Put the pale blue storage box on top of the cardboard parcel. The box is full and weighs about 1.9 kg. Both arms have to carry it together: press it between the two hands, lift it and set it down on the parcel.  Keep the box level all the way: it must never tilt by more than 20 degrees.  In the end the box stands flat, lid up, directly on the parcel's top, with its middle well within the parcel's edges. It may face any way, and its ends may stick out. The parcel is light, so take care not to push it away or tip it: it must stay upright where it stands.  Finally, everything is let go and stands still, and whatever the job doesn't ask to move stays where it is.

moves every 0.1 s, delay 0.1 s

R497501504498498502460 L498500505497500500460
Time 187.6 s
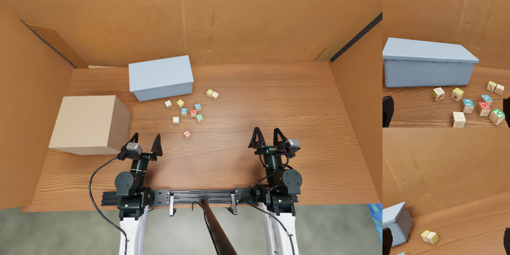C570 R572638299495492600594532507091 L456644294514500599597481487092

R494502508496496503460 L496499509494499500460
R489504516492493506466 L491496522490499499460
R484501521490491508485 L487484531490499498460
R484495517493491508495 L490477528493500498460
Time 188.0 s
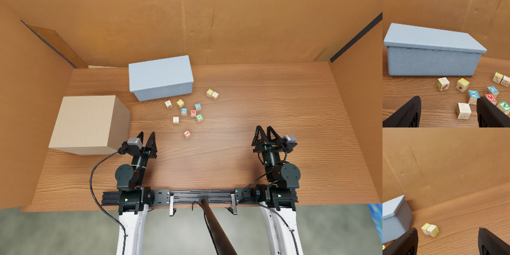C570 R571643303492501600593535507046 L454648299511512599597479491038

R481489518495490509500 L492477530495502496477
R479488521496489510500 L491475534497502494495
R477490525494489511500 L488475539497501493500
R476493528493488512500 L488476540497502492500
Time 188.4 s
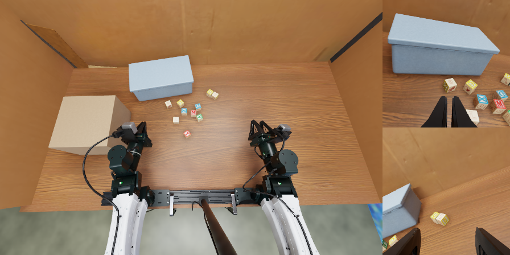C570 R566646310483512598589544510044 L449646309511523597597474496004

R474492530494488512500 L487475541499502491500
R474492531495488512500 L487473542500502491500
R472494532495488513500 L488475542500502491500
R471493534495487513500 L487473543502502491500
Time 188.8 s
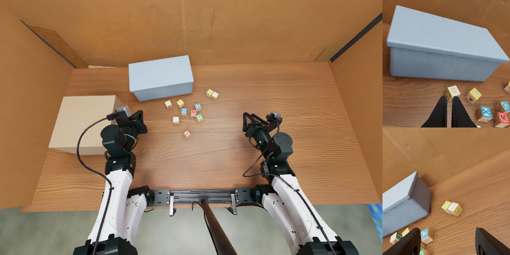C570 R560649319473520594583554512044 L445646320513530594594467498004

R471494535495487513500 L486474543502502490500
R470495535495487513500 L487476542502502490500
R469496535496488514500 L487476542502502490500
R469496536496488514500 L487475542502502490500
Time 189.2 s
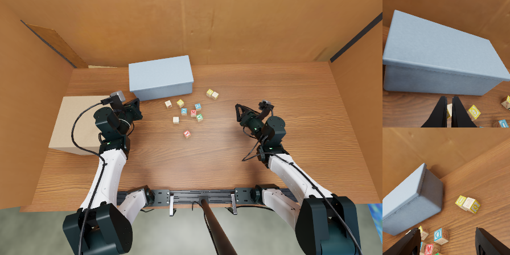C570 R552653331459525588573566515044 L440643335516532593590457499004

R476494526497490511500 L490478532503502493500
R477494526498490511500 L490480531502502493500
R474493530498490512500 L489481534500502492500
R471497536497489513500 L486481539500502491500
